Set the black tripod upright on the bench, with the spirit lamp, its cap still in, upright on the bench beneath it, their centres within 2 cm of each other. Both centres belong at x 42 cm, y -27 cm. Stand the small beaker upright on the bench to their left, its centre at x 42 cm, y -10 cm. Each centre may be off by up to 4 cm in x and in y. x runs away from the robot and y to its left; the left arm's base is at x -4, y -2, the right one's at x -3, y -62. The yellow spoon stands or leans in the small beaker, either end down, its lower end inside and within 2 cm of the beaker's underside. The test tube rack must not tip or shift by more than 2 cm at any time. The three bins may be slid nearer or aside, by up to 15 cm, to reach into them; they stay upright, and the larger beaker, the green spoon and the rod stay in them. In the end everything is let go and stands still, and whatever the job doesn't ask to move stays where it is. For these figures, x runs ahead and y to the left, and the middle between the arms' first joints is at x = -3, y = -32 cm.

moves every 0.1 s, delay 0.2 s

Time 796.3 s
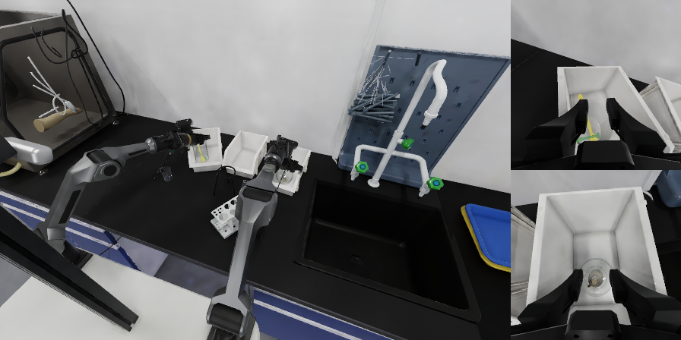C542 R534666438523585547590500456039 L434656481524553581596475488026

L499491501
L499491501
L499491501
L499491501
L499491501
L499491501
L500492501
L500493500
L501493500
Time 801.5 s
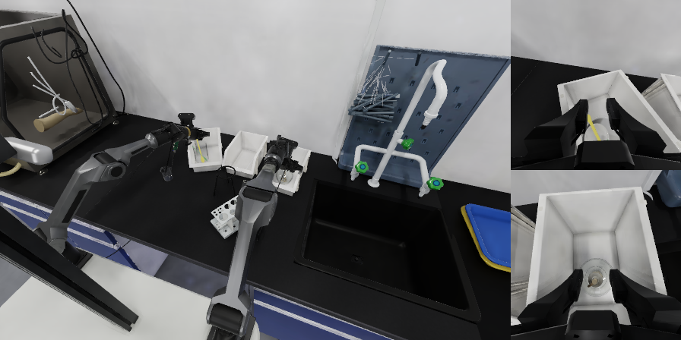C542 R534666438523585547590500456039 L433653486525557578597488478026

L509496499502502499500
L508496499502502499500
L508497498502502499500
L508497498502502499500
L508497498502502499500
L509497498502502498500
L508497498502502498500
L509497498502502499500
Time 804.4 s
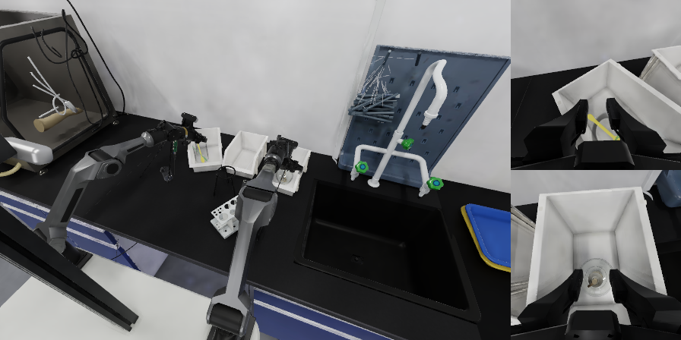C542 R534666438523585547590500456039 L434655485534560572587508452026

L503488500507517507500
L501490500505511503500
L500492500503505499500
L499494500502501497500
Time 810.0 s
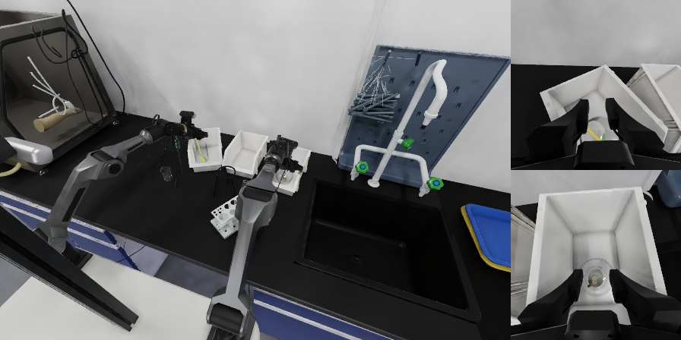C542 R534666438523585547590500456039 L437653485544560567589483457023

L501508498499501503492
L501506498500501503493
L501506498500501503495
L501506499500501503495
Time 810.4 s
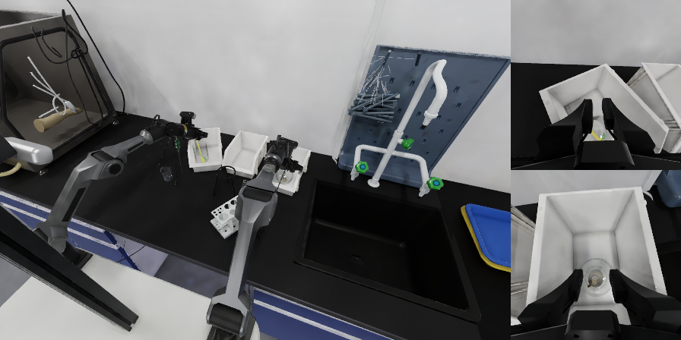C542 R534666438523585547590500456039 L437654485544561566589483457011

L501506498500501503495
L501506498500501503500
L501506499500501503500
L501505499500501503500
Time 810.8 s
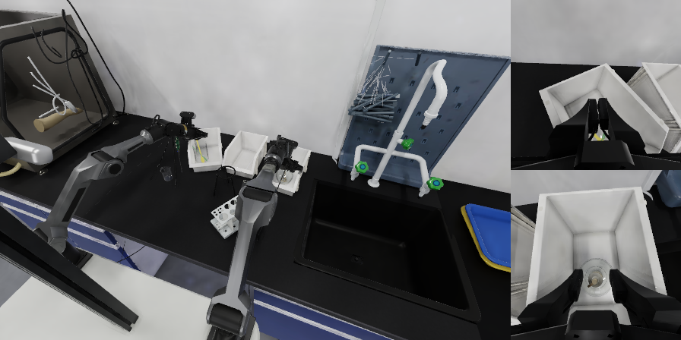C542 R534666438523585547590500456039 L437654485543561566589483457000

L501505498500501503500
L501505498500501503500
L501505499500501503500
L501505498500501503500
L502505498500501503500
L501505499500501503500
L502505498500501503500
L502505498500501503500
L502505498500501503500
L501505498500501503500
L501505498500502503500
L501505499
L501505499
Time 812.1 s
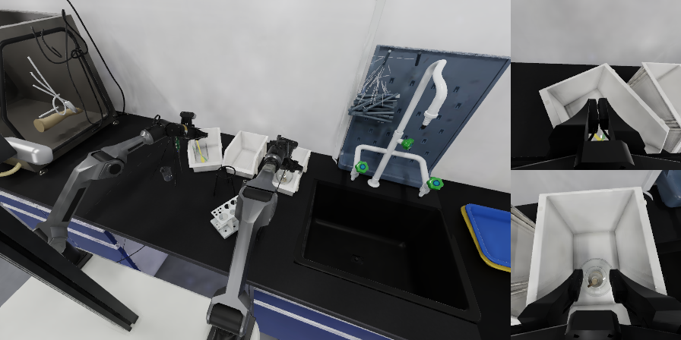C542 R534666438523585547590500456039 L437654485543561566589483457000

L501505499
L501506498
L500506498
L500507499
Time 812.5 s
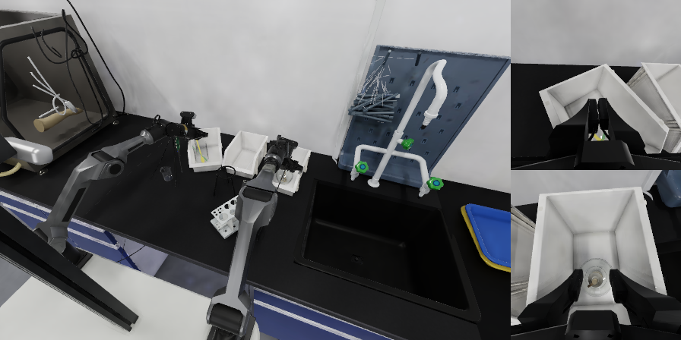C542 R534666438523585547590500456039 L437654485543561566589484457000

L500506499
L501506498
L501506498
L501506498
L500506498
L500506498
L500506499
L500506499
L500506499
L500505499
L500504499
L500503499
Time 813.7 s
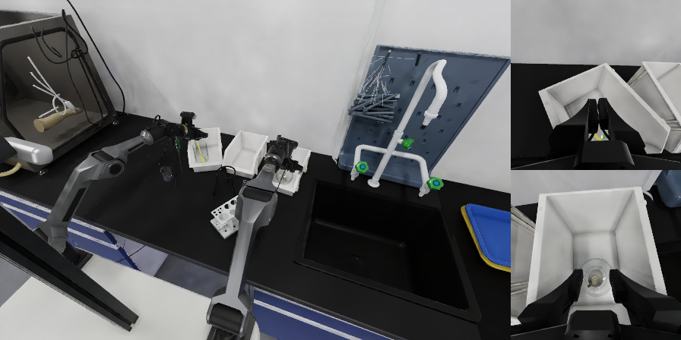C542 R534666438523585547590500456039 L437654485543561566589484457000

L501502499
L501502499
L499498499501502503507
L499494500502504505507
L497492499503508510513
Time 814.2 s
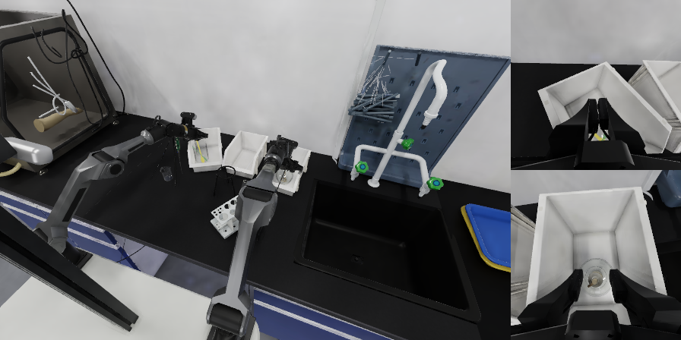C542 R534666438523585547590500456039 L437655485543562566589485457000

L495491498504510514510
L491495496504511516517
L487499496504512517513
L485503496504512517514
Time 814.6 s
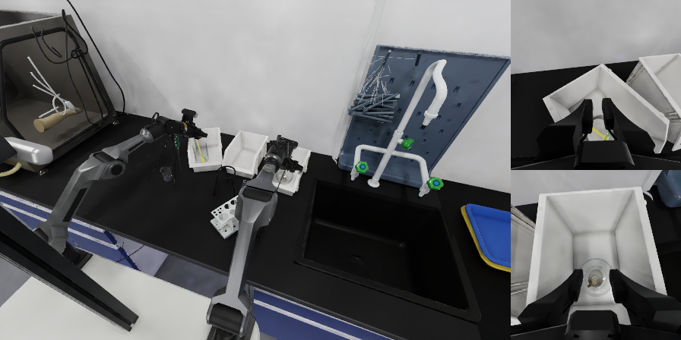C542 R534666438523585547590500456039 L437651484542563565586496448016

L484502497505512517509
L486502497505512516500
L489504497505512515500
L492506498504510512500
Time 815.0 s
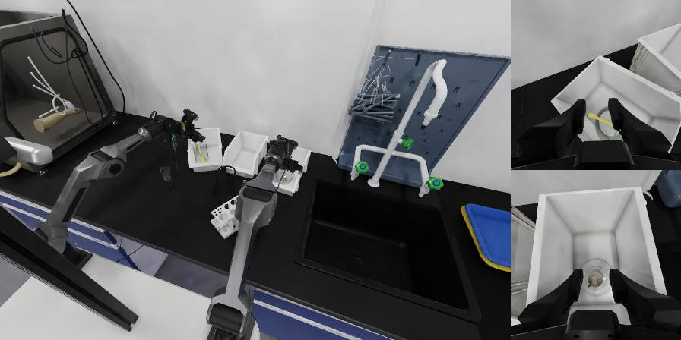C542 R534666438523585547590500456039 L434653483539568562576514437033

L494507499502507509500
L496506500501505506500
L496506500501502503500
L496508500
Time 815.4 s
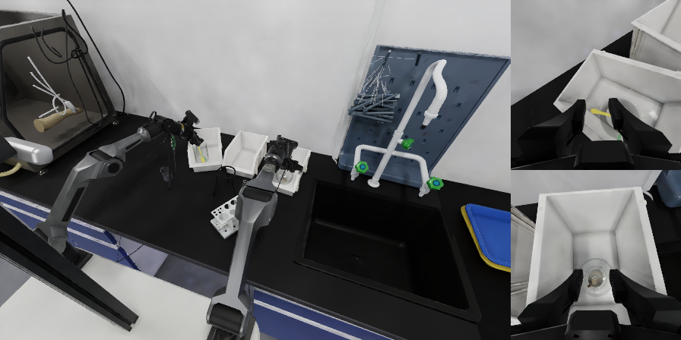C542 R534666438523585547590500456039 L432655482538570561566525429034

L496509501
L497504502
L498498502
L498497502
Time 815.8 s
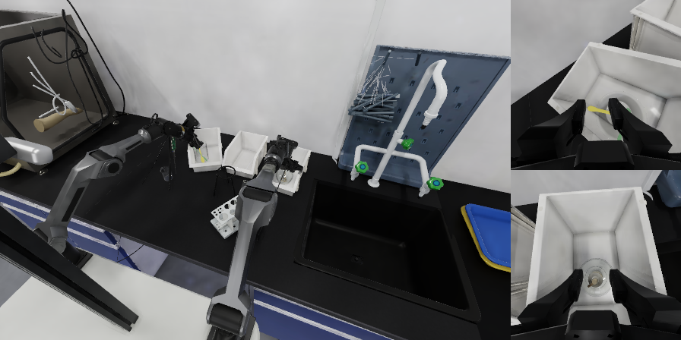C542 R534666438523585547590500456039 L432659482537571559564527428034

L498496502
L497496502
L498496501
L498496501
L498496501
L497496502
L498496501
L498497501
L498497501
L498497502
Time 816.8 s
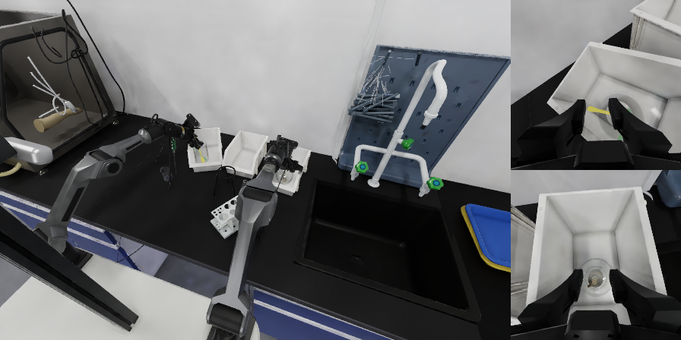C542 R534666438523585547590500456039 L432659482537571560564527428034

L498497502
L498497501
L498497501
L498497502
L498496502
L498496502
L498496502
L498497501
L498497501
L498497501
L498497501
L498497501
L498498501
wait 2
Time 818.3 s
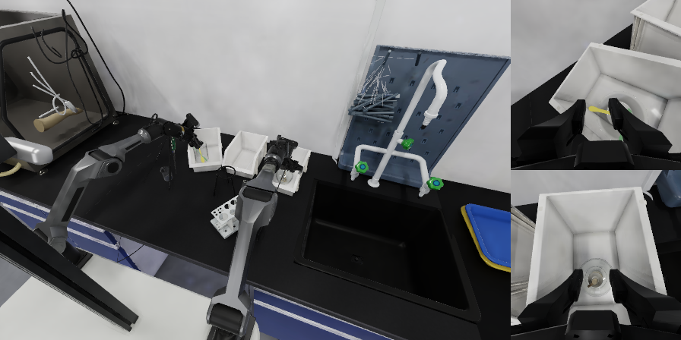C542 R534666438523585547590500456039 L431658482537571560564527428034

hold
L502499499499499500500
L505499497
L508499495497496496500
L509503493495494493500
L509502493492490489495
L509500494491488487495
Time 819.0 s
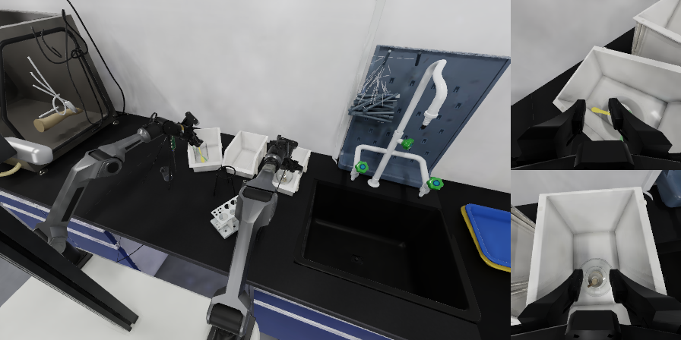C542 R534666438523585547590500456039 L432657483538570561567525430034

L509496495491486485492
L509495495490485484494
L508496495490485484492
L507497495490484484494
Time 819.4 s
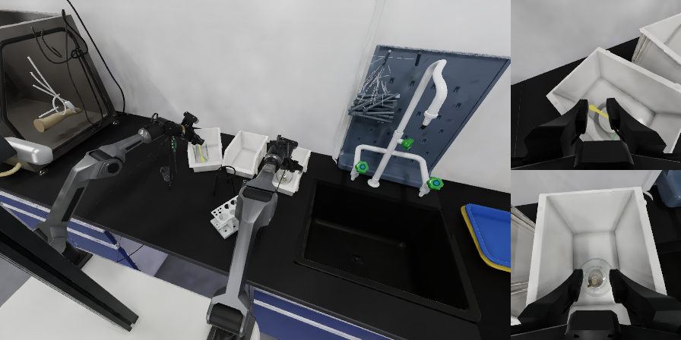C542 R534666438523585547590500456039 L433656482538569561579510439025

L506499495490485485492
L506499495490486486492
L504499496493490490493
L503500497495493493495
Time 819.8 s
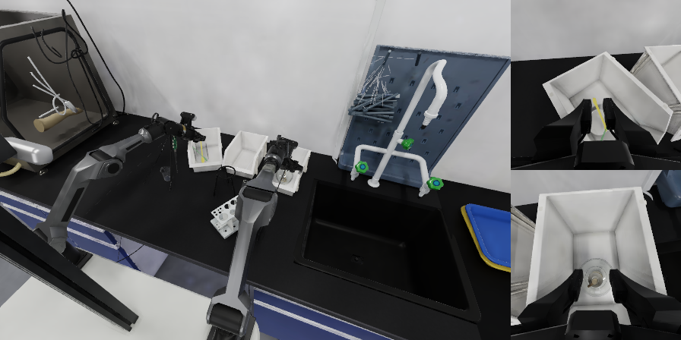C542 R534666438523585547590500456039 L434655481539569561589490455014

L503500497497497496495
L503500497498499498495
L503501497
L504501497
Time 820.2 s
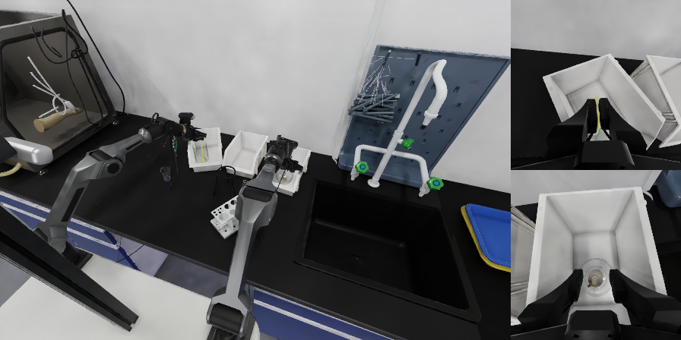C542 R534666438523585547590500456039 L435655481539569561591481463001

L504500497
L504501497
L504500497
L504500497
L504500497
L504501497
L504501497
L504501497
L504501496
L504501496
L504501497
L503501497
L503501497
L504501496
L504501496
L504501497
L504501497
L503501497
L503501497
L504502496
L504502496
L504502496
L503501497
L503502497499500500519
L503501497499500500519
L503502497499500500511
L503502497
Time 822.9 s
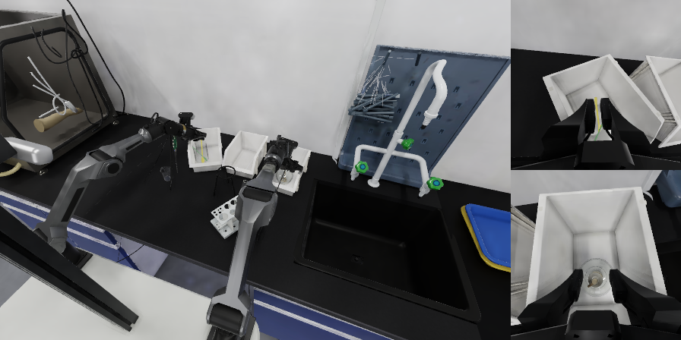C542 R534666438523585547590500456039 L435655481540568561591481463012

L503502497
L503501497
L504501499
L504501502500501501500
L505503505502501500500
